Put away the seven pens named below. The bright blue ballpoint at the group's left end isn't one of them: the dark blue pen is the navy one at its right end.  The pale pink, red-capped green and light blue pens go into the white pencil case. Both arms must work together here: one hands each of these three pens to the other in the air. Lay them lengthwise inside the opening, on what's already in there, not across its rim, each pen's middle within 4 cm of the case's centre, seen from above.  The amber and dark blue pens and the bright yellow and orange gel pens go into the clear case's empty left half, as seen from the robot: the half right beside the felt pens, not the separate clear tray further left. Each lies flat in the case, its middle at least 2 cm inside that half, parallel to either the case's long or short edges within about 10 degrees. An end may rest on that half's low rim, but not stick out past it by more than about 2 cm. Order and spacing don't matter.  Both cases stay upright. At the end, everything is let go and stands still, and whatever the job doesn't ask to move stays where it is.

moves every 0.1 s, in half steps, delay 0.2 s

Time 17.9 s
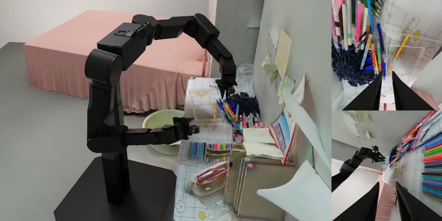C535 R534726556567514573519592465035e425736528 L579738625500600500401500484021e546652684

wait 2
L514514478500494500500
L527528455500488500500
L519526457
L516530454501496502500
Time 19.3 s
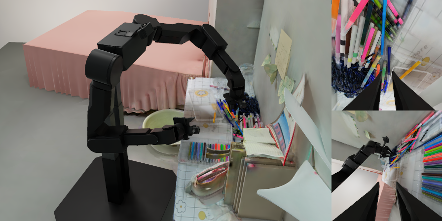C535 R534726556568514572519592465035e425736528 L589750610500600500404500470021e555661667

L495528498
L494526496
L492524496
L493524498
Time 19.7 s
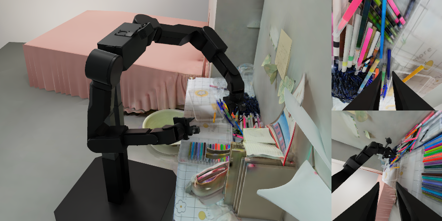C535 R534726556568514572519592465035e425736528 L589754610500600499405500470021e555663666

L493520498
L495518498
L494520496
L494520496
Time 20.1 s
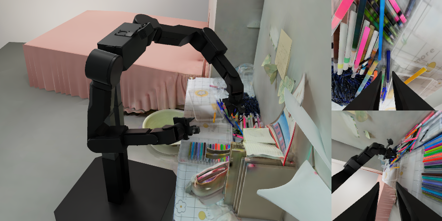C535 R534726556568514572519592465035e425736528 L588757610500600499405500470021e555665665

L493516498
L497510497
L497508497
L497508497
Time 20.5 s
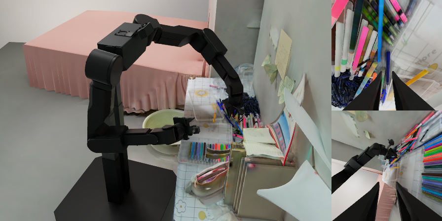C535 R534726556568514572519592465035e425736528 L588759609500600499405500470021e556665664

L495508498
L497508497
L495506498
L497506497
L495506498
L495506498
L495506498
L495504498
L495506498
L497504497
L497504497
L499504496
L499502496
L497504499
L497504499
hold
L497504499
L497504499
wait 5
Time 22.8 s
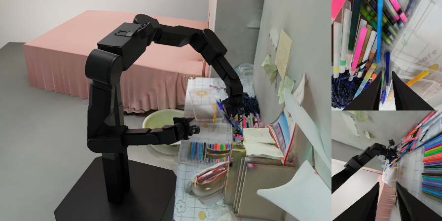C535 R534726556568514572519592465035e425736528 L588760609500600500405500470021e556666664

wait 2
L500506500
L497512499
L497514499
L498514501
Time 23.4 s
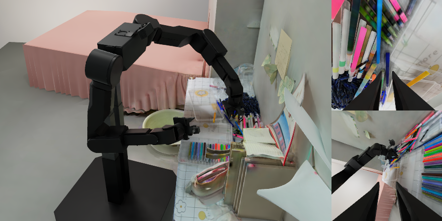C535 R534726556568514572519592465035e425736528 L588760609500600500405500470021e556666663

L501514502
L501510502
L499510503
L502512499
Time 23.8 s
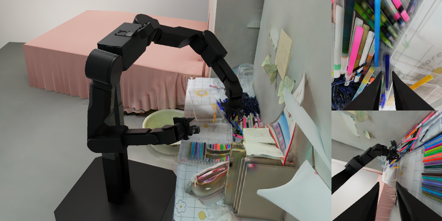C535 R534726556568514572519592465035e425736528 L588763609500600500405500470021e556668662

L500510500
L498512501
L500512500
L501510502
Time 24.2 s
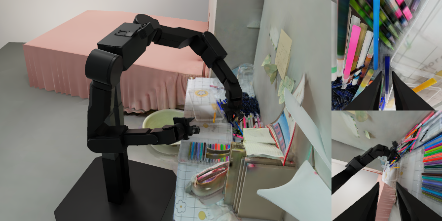C535 R534726556568514572519592465035e425736528 L588765609500600500405500470021e556669661

L501510502
L501510502
L500512500
L498512501
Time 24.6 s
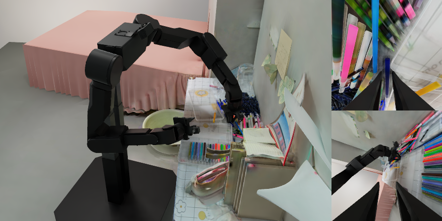C535 R534726556568514572519592465035e425736528 L588767609500600500405500470021e556670661

L500500500
L500500500
hold
hold
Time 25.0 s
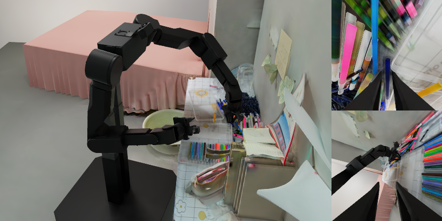C535 R534726556568514572519592465035e425736528 L588768609500600500404500470021e556670660

L500500500500500500478
L500500500500500500478
L501502502500498500491
L501502502500500500493
L501502502500500500493
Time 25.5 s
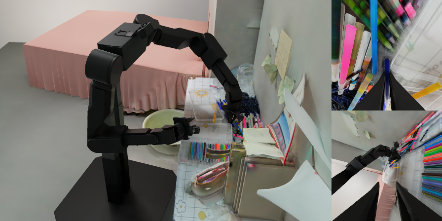C535 R534726556568514572519592465035e425736528 L588768609500600500404499471008e556670660

L501502502500498500493
hold
hold
hold
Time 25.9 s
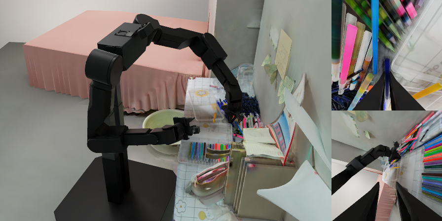C535 R534726556568514572519592465035e425736528 L588768609500600500404500470008e556670660

hold
L508492499
L516482499
L520466497
L519452500
L511434494497502497493
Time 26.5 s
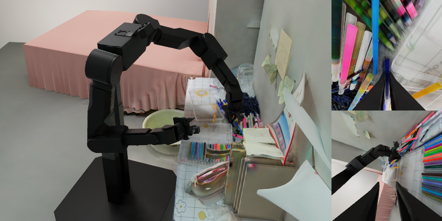C535 R534726556568514572519592465035e425736528 L588767609499600501405499470008e556670660

L501422489495504498493
L492436471492512496493
L486454448490520497493
L484472453493518498493
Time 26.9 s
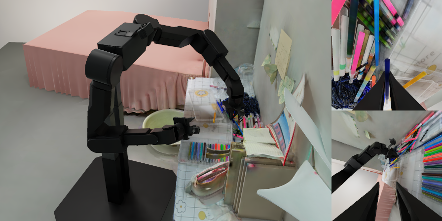C535 R534726556568514572519592465035e425736528 L588758607499600501404499473008e557666661

L484478442492520496493
L479478427490526497493
L477478421491528499493
L477478421490528497493
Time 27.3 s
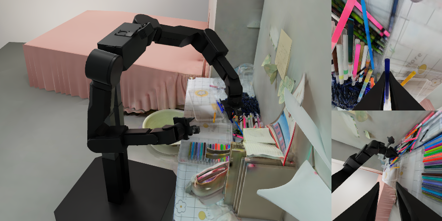C535 R534726556567514572519592465035e425736528 L584755600499600497401499484008e557665660

L480478424492528496493
L481480437493522498493
L484486440493520498493
L486492452495520498493
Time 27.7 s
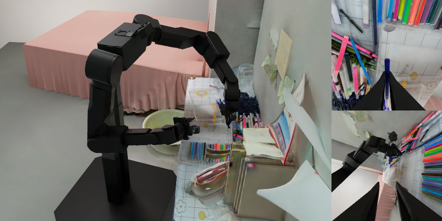C535 R534726556567514573519592465035e425736528 L580754587498600493400498500008e559665653

L492494465497514497493
L499504479497506497493
L508512493
L506518498
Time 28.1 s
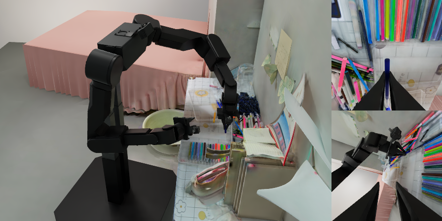C535 R534726556567514572519592465035e425736528 L575754577498599489401499513008e561666647

L499514498502502499493
L497512499
L503508497
L502512499
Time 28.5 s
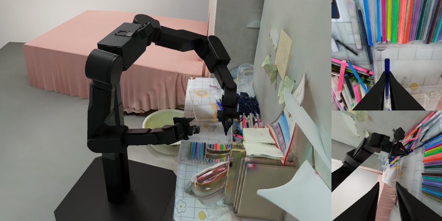C535 R534726556567514572519592465035e425736528 L576757576498599489401500513008e561668645

L500514500
L500514500
L500510500
hold
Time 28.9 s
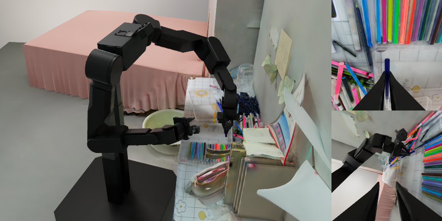C535 R534726556567514572519592465035e425736528 L576759576499599489401500513008e560669644

hold
hold
L502496499
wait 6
L503510497
L505518496500502500493
L507516496
